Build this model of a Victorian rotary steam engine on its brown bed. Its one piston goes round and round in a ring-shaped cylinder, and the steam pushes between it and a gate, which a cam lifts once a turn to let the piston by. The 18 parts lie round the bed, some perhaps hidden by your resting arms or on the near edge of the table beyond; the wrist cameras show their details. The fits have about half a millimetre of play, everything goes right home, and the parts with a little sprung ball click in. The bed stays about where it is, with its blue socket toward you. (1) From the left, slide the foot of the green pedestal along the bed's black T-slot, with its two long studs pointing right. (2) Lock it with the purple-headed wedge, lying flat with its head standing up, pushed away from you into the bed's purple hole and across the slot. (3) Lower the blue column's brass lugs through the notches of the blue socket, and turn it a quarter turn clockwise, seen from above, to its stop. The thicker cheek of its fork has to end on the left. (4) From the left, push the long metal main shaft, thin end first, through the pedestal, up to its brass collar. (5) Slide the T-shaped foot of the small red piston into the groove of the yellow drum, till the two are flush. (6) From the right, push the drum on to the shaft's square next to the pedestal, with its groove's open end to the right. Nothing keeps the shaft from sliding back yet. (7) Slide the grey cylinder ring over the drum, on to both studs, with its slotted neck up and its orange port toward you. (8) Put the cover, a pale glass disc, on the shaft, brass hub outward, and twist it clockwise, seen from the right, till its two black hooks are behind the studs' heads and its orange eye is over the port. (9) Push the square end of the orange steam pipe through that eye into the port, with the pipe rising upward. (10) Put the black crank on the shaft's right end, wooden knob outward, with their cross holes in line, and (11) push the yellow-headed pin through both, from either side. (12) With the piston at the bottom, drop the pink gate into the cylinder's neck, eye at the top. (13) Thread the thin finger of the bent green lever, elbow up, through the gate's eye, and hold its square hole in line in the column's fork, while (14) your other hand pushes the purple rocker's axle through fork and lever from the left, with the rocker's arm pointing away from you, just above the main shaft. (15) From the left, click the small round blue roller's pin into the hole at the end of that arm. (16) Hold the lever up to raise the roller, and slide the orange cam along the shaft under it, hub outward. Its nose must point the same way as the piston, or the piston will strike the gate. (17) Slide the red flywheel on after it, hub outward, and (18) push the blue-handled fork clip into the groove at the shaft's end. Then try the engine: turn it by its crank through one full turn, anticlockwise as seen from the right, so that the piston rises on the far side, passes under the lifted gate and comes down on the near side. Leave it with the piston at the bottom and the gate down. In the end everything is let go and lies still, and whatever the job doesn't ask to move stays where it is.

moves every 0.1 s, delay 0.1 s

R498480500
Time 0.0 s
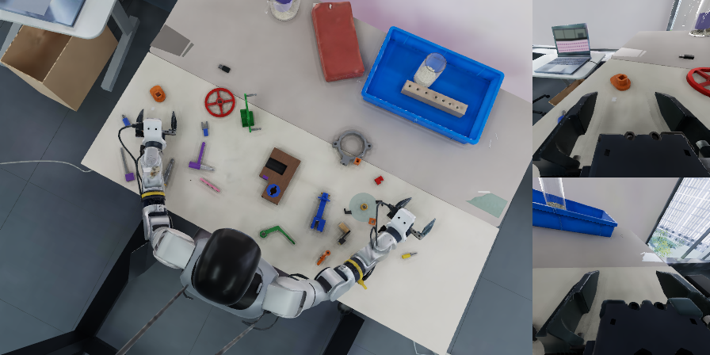C580 R610856293575519563566471430082e540831239 L419858366500530596599512496083e426836277

R496460499500499500500
R483456499503494502500
R472464499505491505500
R468477499505490506500
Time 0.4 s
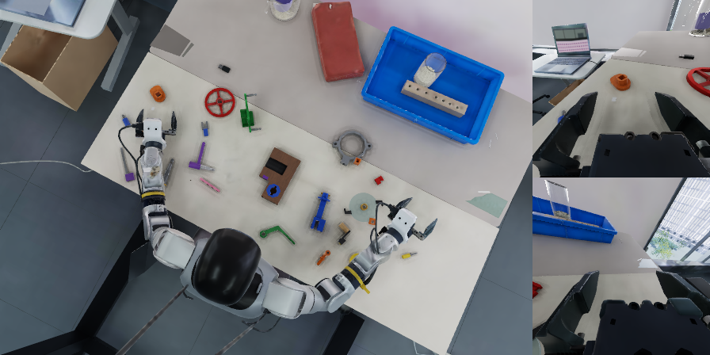C580 R605846291571521567570471434082e538832231 L419858366500530596599512496083e426836277

R466480499506489506500
R463483497506488506500
R465485496506488505500
R464484496506488505500
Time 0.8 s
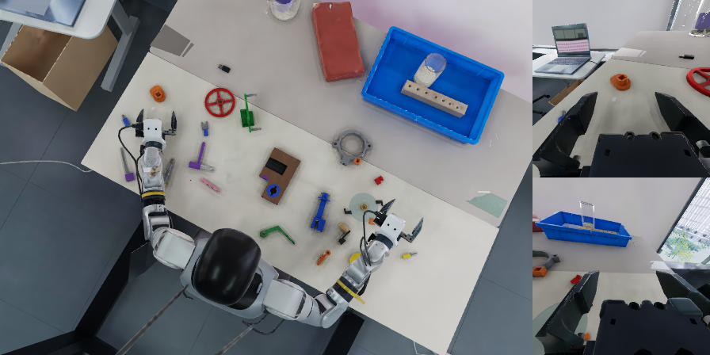C580 R592841291560522577580479444082e535833222 L419858366500530596599512496083e426836277

R463484496506488506500
R465486495505489506500
R464485495505488506500
R464486494505488506500
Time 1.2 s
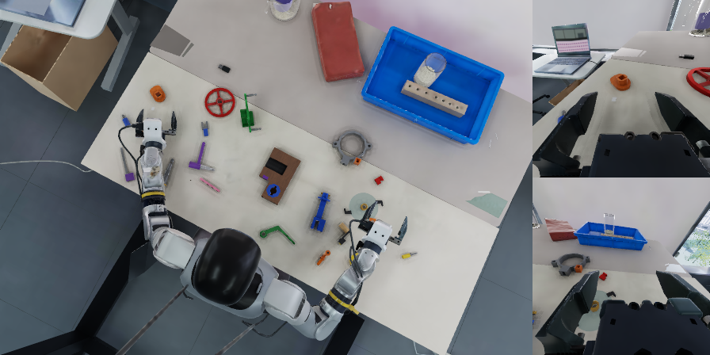C580 R581838290548522585588486454082e532833215 L419858366500530596599512496083e426836277

R466487494505489506500
R479490496504494504500
R483492496503495503500
R485494495502495503500
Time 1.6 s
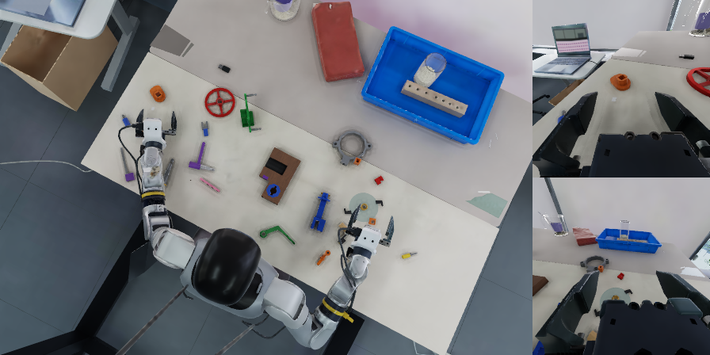C580 R571834289537520591593492464082e529832211 L419858366500530596599512496083e426836277

R484495494502495503500
R487495495502496503500
R489496496501497503500
R492497496501498502500
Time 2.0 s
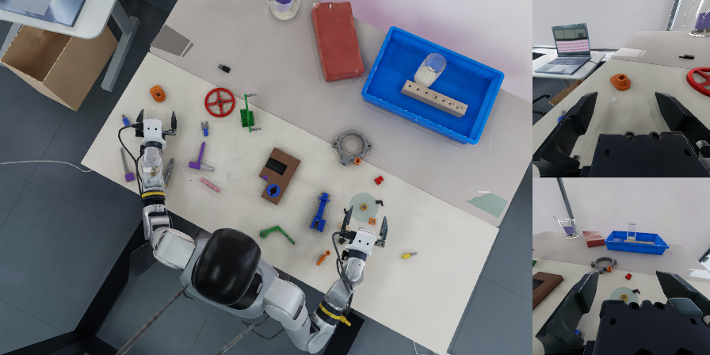C580 R565832288530518594596496471082e527831208 L419858366500530596599512496083e426836277

R492498495501498502500
R493499495
R493497496501499502500
R495498496
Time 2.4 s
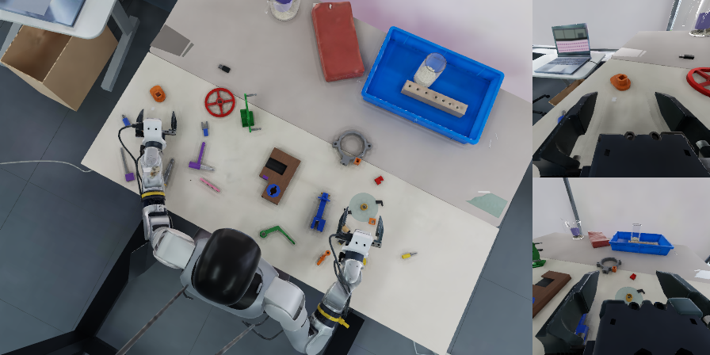C580 R562831288527518595596497474082e526831207 L419858366500530596599512496083e426836277

R498500496
R500501496
R501501496
R501502496
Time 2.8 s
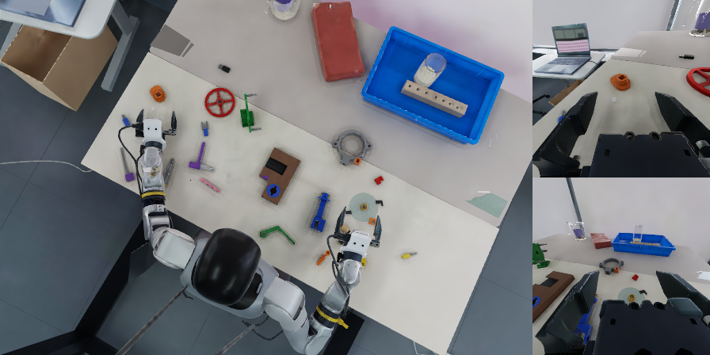C580 R561830288525517595597497475082e526831207 L419858366500530596599512496083e426836277

R502502496
R502501498
hold
hold
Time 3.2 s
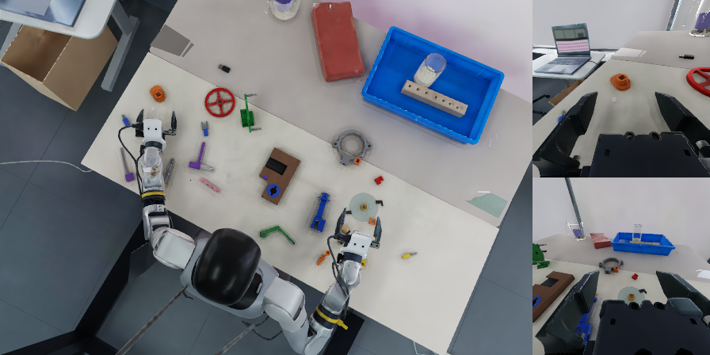C580 R562831287526518595596498474082e525831206 L419858366500530596599512496083e426836277

hold
L500483500
L500466500
L505453502503499498500
L509451504506497496500
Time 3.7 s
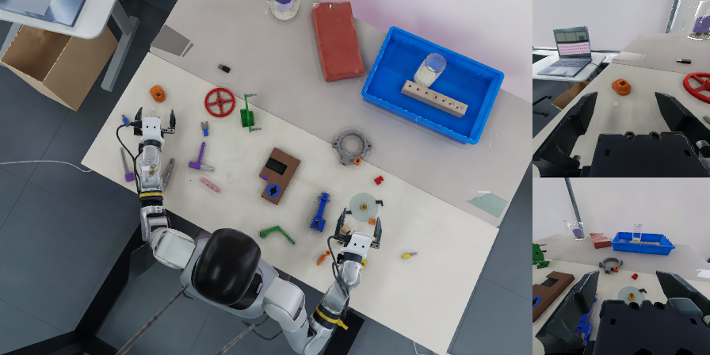C580 R562831287526518595596498474082e525831206 L419852366500529596599513496083e425836276

L510468504506496495500
L508482505506496496500
L507494505505497496500
L507496505505497497500
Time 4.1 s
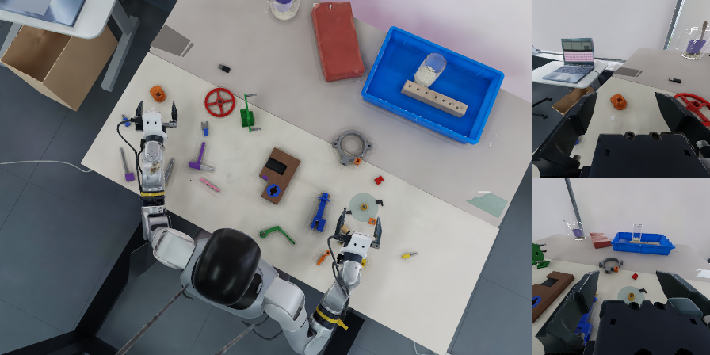C580 R562831287526518595596498474082e525831206 L422841368497522597600508501083e426836277

L508497505505498497500
L507498504504498498500
L504498503503498499500
L502499502
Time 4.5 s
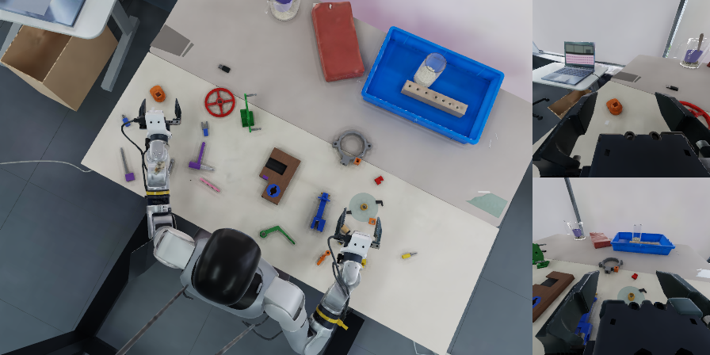C580 R562831287526518595596498474082e525831206 L424841369495518598600504504083e428837278

hold
hold
L502499501
L502500501
hold
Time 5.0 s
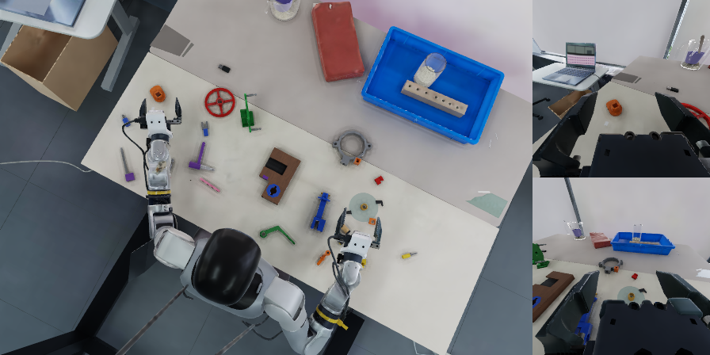C580 R562831287526518595596498474082e525831206 L424841369495517598600504505083e429837278

hold
hold
hold
L503498501e500500501
L511494504502501499500e501499504
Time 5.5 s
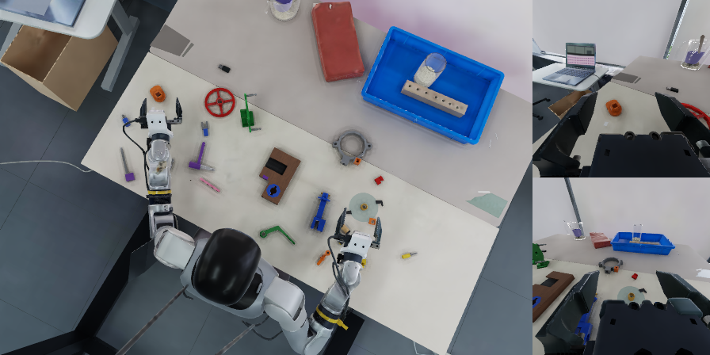C580 R562831287526518595596498474082e525831206 L425841370495517598600504505083e429837279

L522489508504502497500e502498508
L535482512506503495500e504496512
L544478513506504493500e506495516
L552478512506504492500e507493518
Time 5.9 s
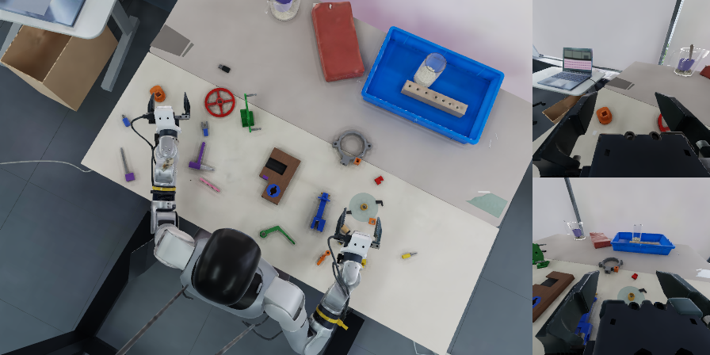C580 R562831287526518595596498474082e525831206 L435835373497511599600501503083e431836282

L557478509505504492500e508492519
L560479506504503491500e509490520
L560483501502503492500e511489521
L557487497500502493500e511488520
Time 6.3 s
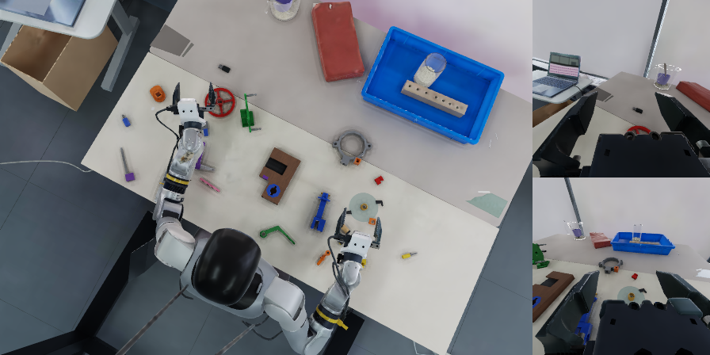C580 R562831287526518595596498474082e525831206 L455826376501504600600492499083e434832289

L552492493497501494500e511487519
L545497491495499496500e510486519
L538502489494497498500e509485517
L530506488493496500500e509486515
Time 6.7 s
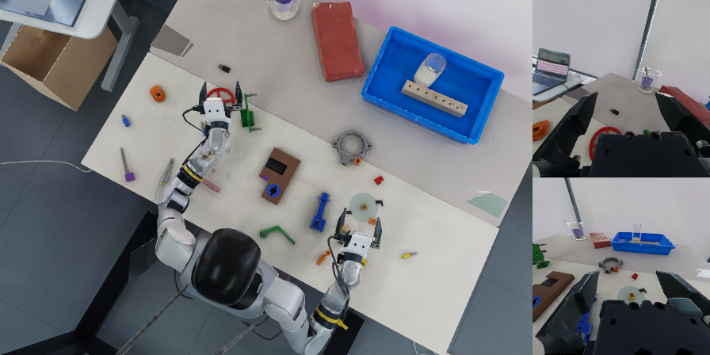C580 R562831287526518595596498474082e525831206 L472823374501506600599488500083e438828296

L522509488493495501500e508487513
L514509489493495502500e506488511
L509509491494495503500e505490509
L504507493495495502500e504492506
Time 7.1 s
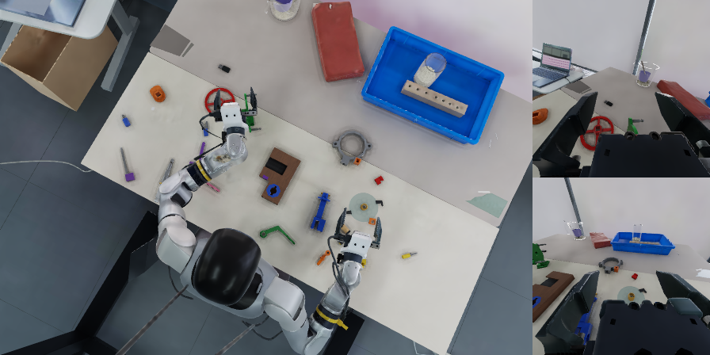C580 R562831287526518595596498474082e525831206 L478826370496513599599491505083e440824300

L502504496497496501500e503495504
Le501497502
L498498502
L498497503
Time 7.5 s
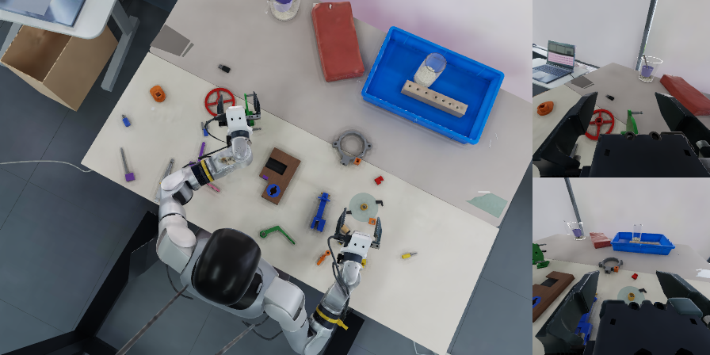C580 R562831287526518595596498474082e525831206 L479827368493516598599493508083e441823301

L498496503
L498497502
L499498501
hold
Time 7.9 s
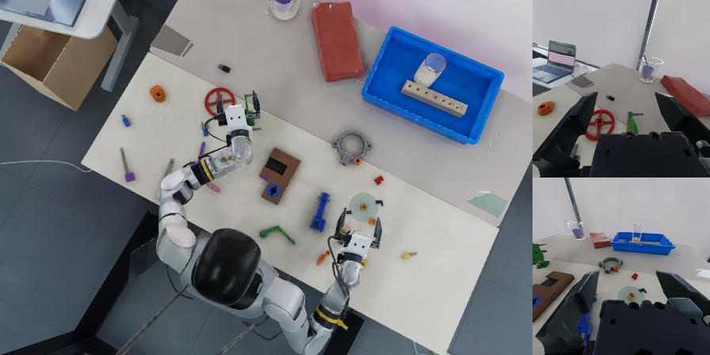C580 R562831287526518595596498474082e525831206 L479827368492516598599492509083e441822301

hold
L507510494499499502460
L513518489499498504460
L516520487499498506460
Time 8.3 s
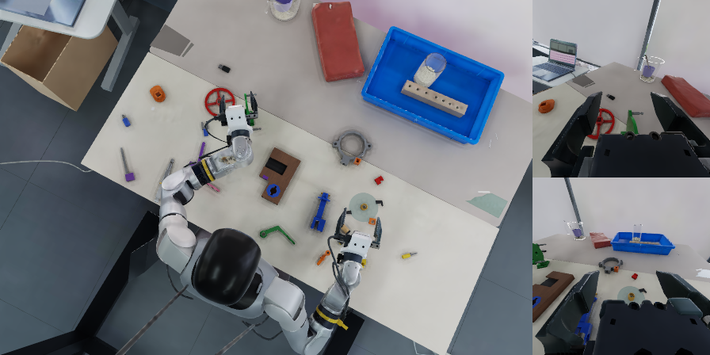C580 R562831287526518595596498474082e525831206 L481830367491518598599493510050e443823301

L510519491500498506478
L506517494500499505490
L505515496501499503500
L504514496500500503500
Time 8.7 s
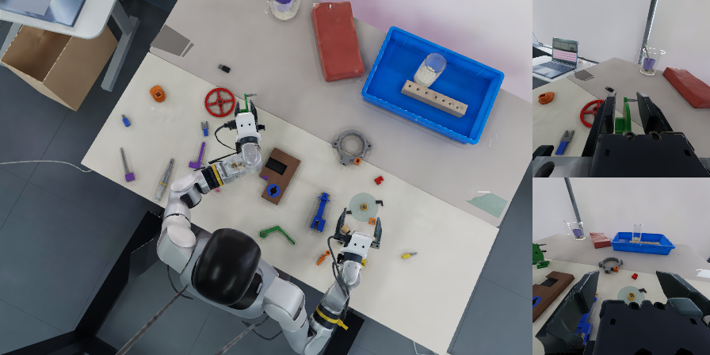C580 R562831287526518595596498474082e525831206 L484835365488518598599497513028e447825299

L503513496
L502512496500500503500
L504512496
L504511496
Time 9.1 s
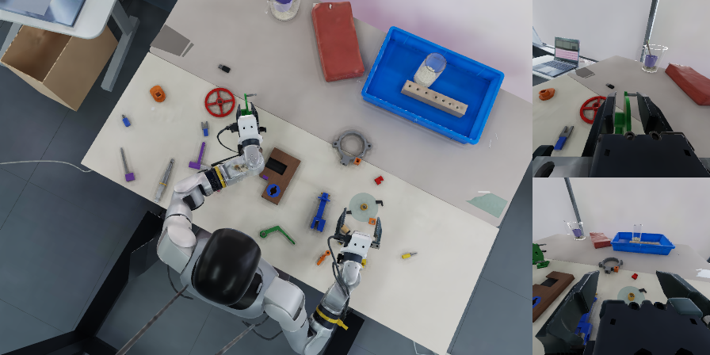C580 R562831287526518595596498474082e525831206 L484838364486518597599498515028e448826298

L503511496500501503500
L503508497
L503506497
L502504498
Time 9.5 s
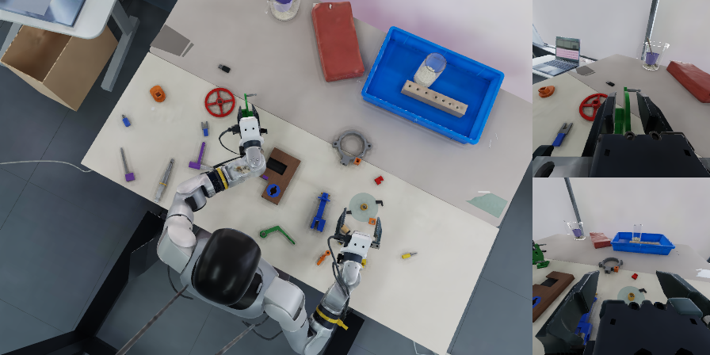C580 R562831287526518595596498474082e525831206 L484840364485519597599500515028e450827298

L503503497
L503503497
L502503497
L502502498
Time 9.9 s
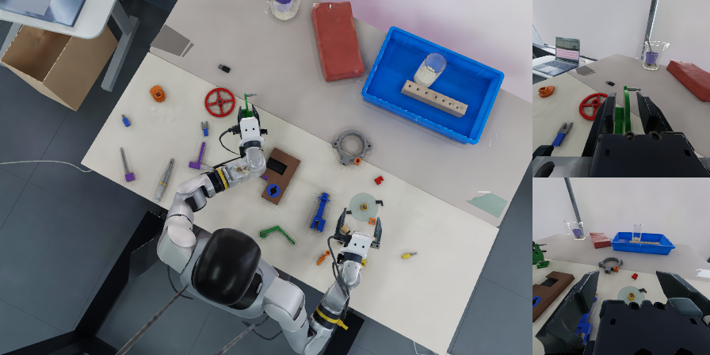C580 R562831287526518595596498474082e525831206 L485841363486518597599500514028e450827298

L501501499
hold
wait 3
L500504505499500500500
L500507509
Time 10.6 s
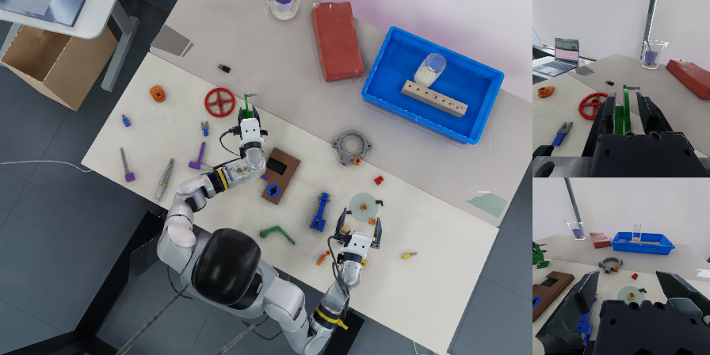C580 R562831287526518595596498474082e525831206 L485841363487518597599501513028e450827297

L498509512498499500500
L498504509
L498503508
L499503507
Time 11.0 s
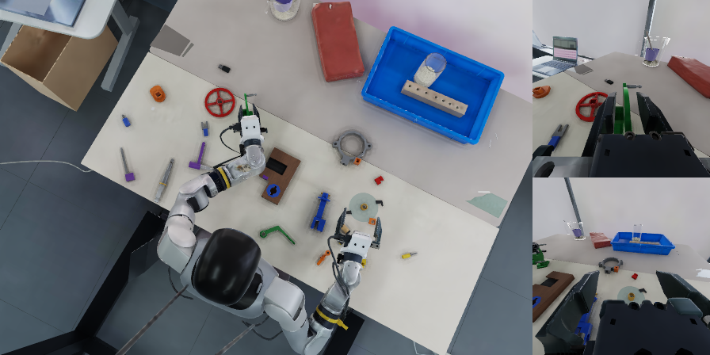C580 R562831287526518595596498474082e525831206 L485844366487520597599502513028e452827297

L499504508
L498504509
L498503509
L498502507
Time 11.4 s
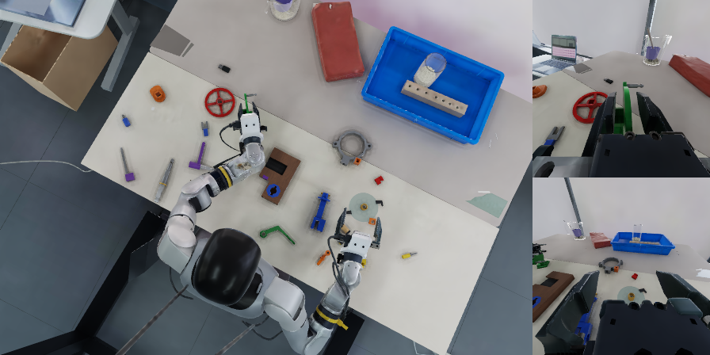C580 R562831287526518595596498474082e525831206 L485846368487520597599502513028e453827297

L499500505
L500498503
L501497502500500499472
L501497501500500499472
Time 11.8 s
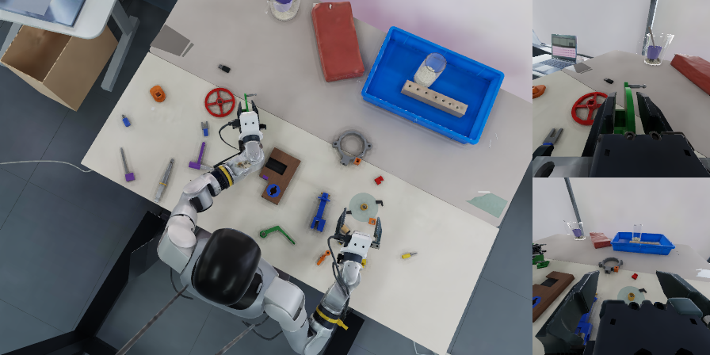C580 R562831287526518595596498474082e525831206 L484847369486520597599502514015e454827297

L501498501500500499485
L501498501500500499495
L501498501500500499495
L501498501500500499495
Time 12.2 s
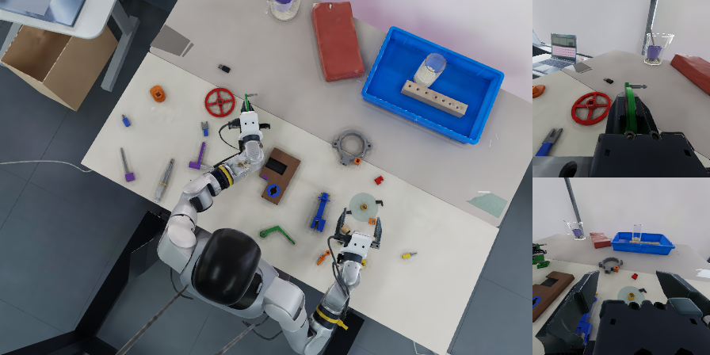C580 R562831287526518595596498474082e525831206 L484847369487520597599501513006e454827298

L501498501
hold
hold
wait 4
R486506504498494504460 L501488494500503500495
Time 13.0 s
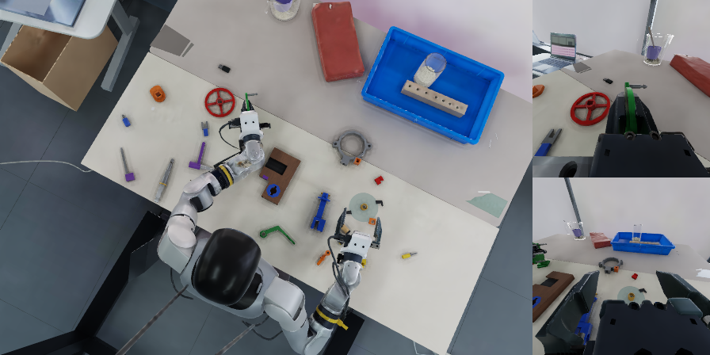C580 R562831287526518595596498474082e525831206 L484847369487521597599501513006e453826298

R472513508497489507460 L503477488500506500495
R469514509496488508460 L505475486500508500495
R466514511496488508460 L512491477499513500494
R463515512495487509462 L512503470499516500495
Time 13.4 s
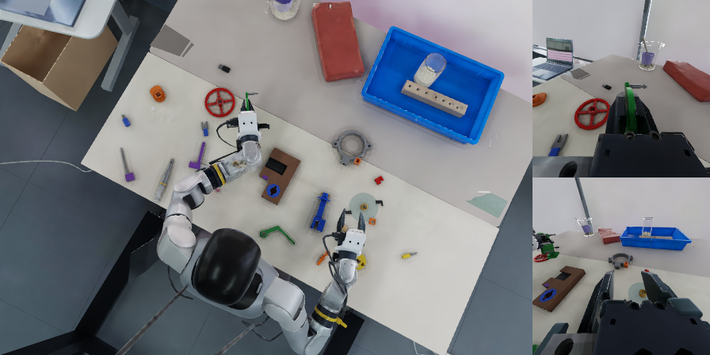C580 R554835289515524596598505483024e525831206 L486839366495519598600500505006e446826299

R466513511496487507477 L509507471499514500495
R465513511496487508500 L511505471500515500495
R462514511496486508500 L512504469500517500495
R465513510496488508500 L509504472501515500495
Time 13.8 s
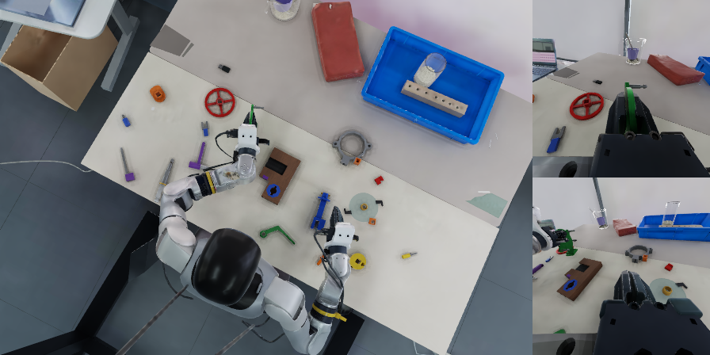C580 R542840293499530596599514497000e526831208 L489841356513520597599501487006e439828296

R464514510496487508500 L510503471501516500495
R463515511496486509500 L511504469501517499495
R466514510496488508500 L508503472501515500495
R465516509495488509500 L513503470501514499495
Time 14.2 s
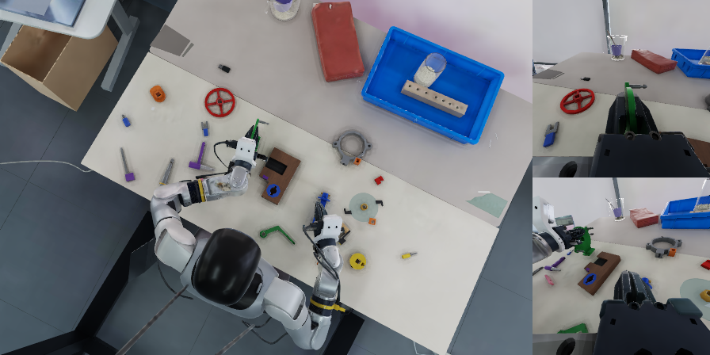C580 R531845296482533593597523511000e527833211 L492843347531520593595501468006e433828294

R463517509495487509500 L517503469501514499495
R467516509496488508500 L516504471500512499495
R465516509495487508500 L508502483500507500495
R463517509495486509500 L502501492
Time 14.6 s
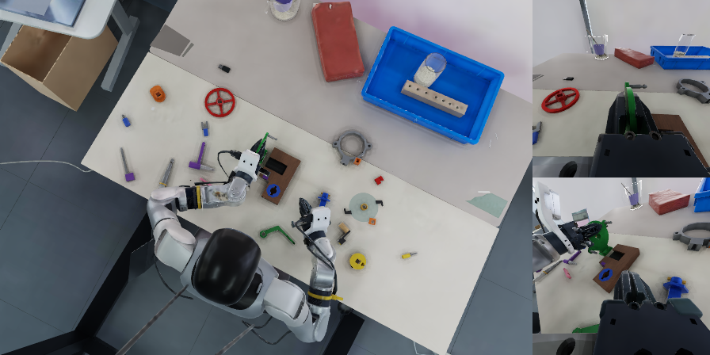C580 R520850299467535588592533522000e528835216 L498843339544519588589501455006e431829293

R466515508495488508500 L499502497
R469515506495489507500 L498502498
R472513506496490506500 L498502498
R476511506497491505500 L498502498
